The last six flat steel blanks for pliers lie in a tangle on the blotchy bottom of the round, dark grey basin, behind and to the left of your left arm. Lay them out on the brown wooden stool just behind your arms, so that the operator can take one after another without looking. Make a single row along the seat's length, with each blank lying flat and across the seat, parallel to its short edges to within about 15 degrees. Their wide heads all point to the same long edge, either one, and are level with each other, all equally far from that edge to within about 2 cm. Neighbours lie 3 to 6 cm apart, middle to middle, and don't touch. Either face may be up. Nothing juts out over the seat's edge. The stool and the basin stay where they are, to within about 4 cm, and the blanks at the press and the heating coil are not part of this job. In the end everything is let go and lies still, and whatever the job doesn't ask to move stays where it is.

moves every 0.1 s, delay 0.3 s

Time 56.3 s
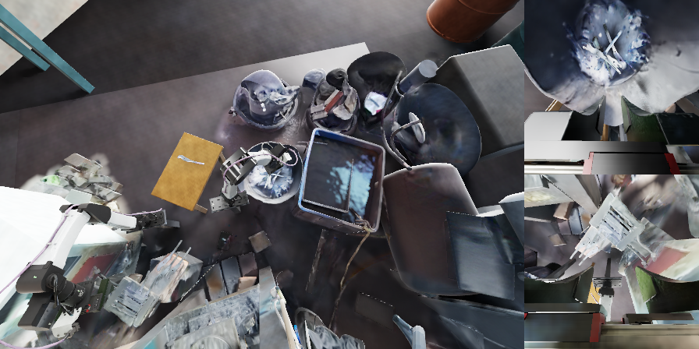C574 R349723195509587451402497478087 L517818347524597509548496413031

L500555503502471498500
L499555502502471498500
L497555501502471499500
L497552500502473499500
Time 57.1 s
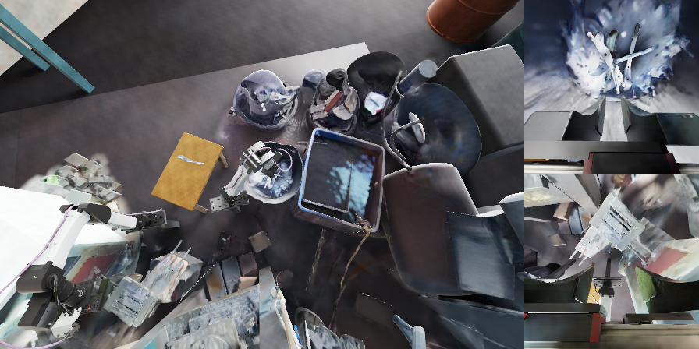C574 R349723195509587451402497478087 L513847350512597520586500449031

L502522500502492498500
L499524498501494500500
L497524495500495501500
L497522495500496500500
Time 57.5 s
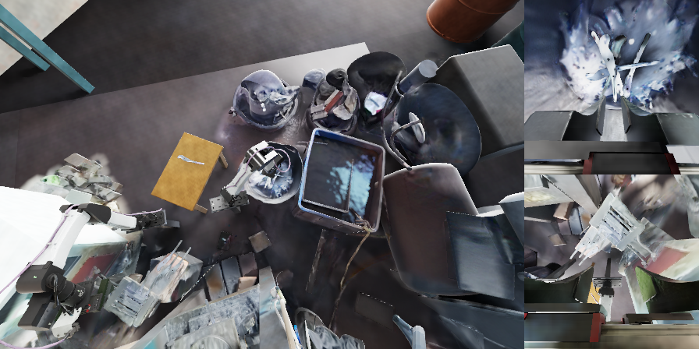C574 R349723195509587451402497478087 L514853351511596524592499461031

L497521495500496500500
L497520495500496500500
L496521496500496501500
L496518495
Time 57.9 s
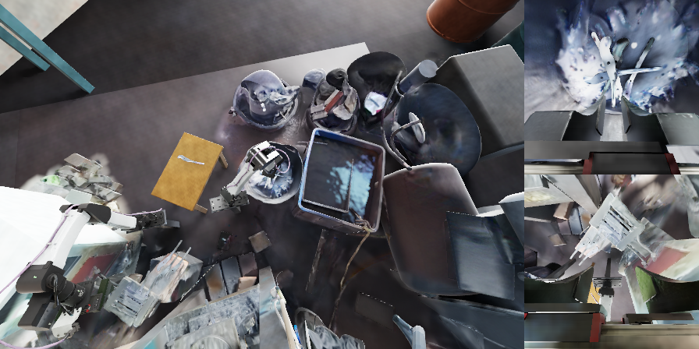C574 R349723195509587451402497478087 L514857351510596525594499466031

L496515495
L495513494
L495512494
L495512493
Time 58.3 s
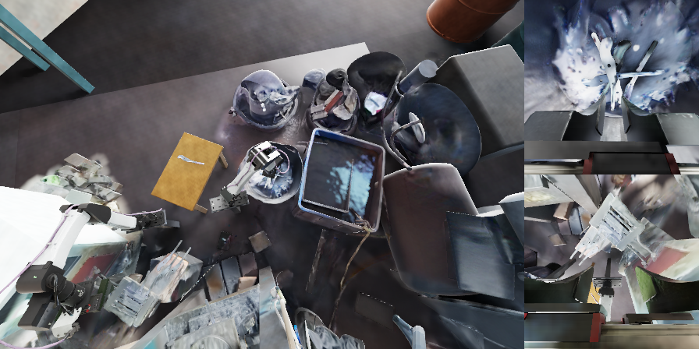C574 R349723195509587451402497478087 L514859352509596526595499468031

L495513493
L495511493
L496506496
L498502499
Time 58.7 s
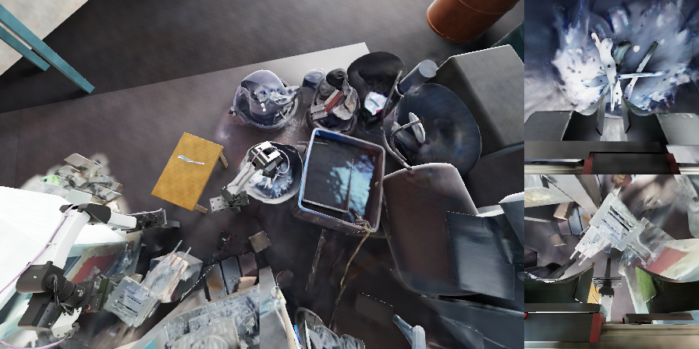C574 R349723195509587451402497478087 L514860351509596526595499469031

hold
L498501498
L497501497
L497501497
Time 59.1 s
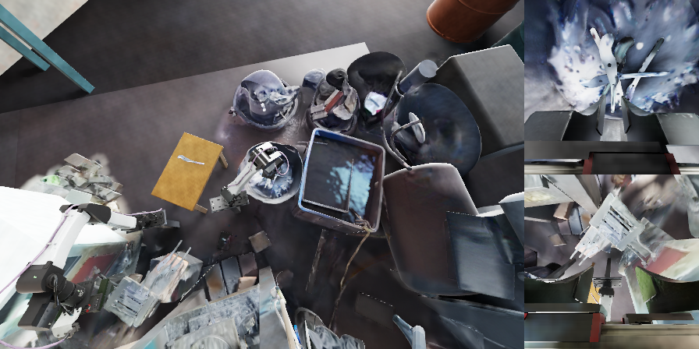C574 R349723195509587451402497478087 L514862351509596526595500469031

L497501497
L497501497
L498500498
L498500499
hold
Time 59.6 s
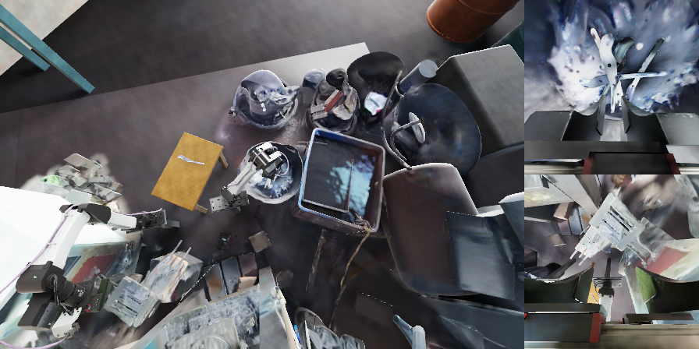C574 R349723195509587451402497478087 L514862351509596526595500469031

hold
L499504494500500500495
L499508491500499500495
L499510489
L501508492
L503503498
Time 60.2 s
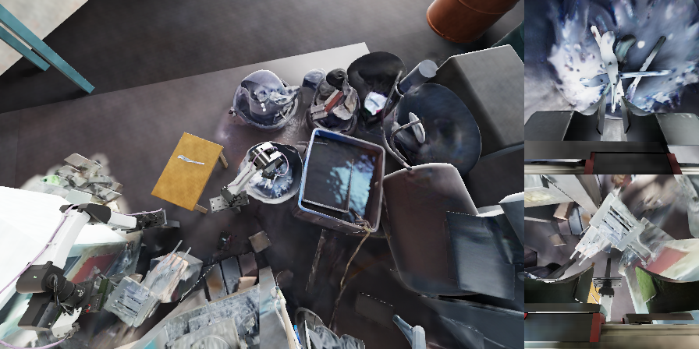C574 R349723195509587451402497478087 L513863349508596526595500469028

L505500502
L505499503
L504499503
L503499502
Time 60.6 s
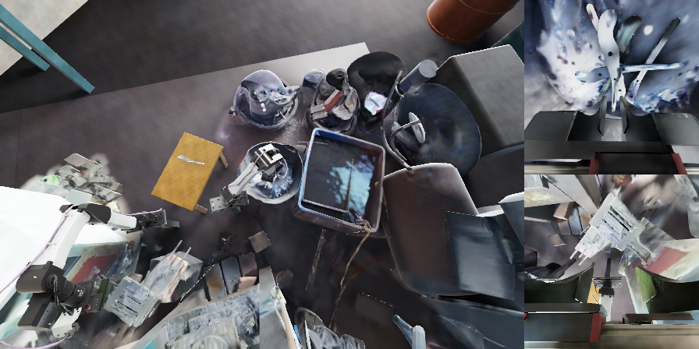C574 R349723195509587451402497478087 L512866346507597525595501469027

L503499502
L503499502
L502500502
L501502501
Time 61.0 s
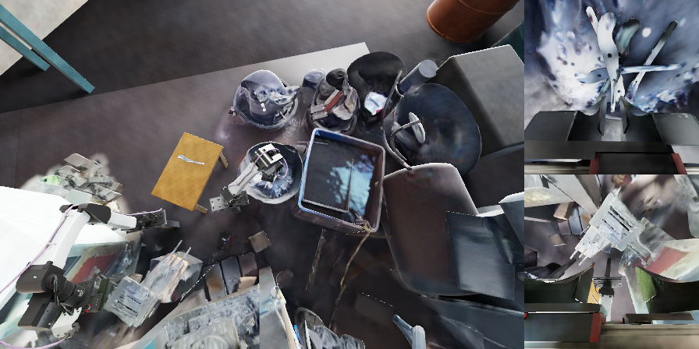C574 R349723195509587451402497478087 L512865346508596526595500470027

L501504501
L501507501
L500508501
L502508502
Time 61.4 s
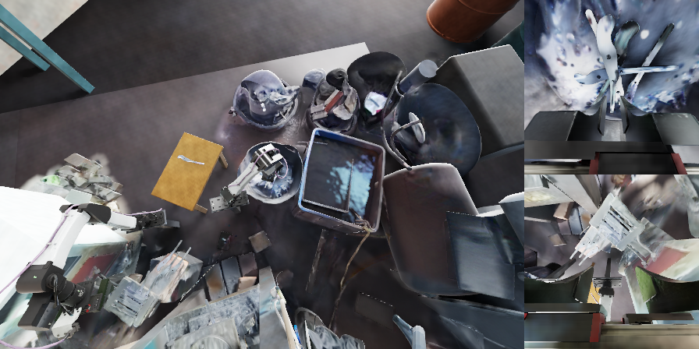C574 R349723195509587451402497478087 L513866347508596526595500470027

L505507504
L507504506
L507502506
L507501506
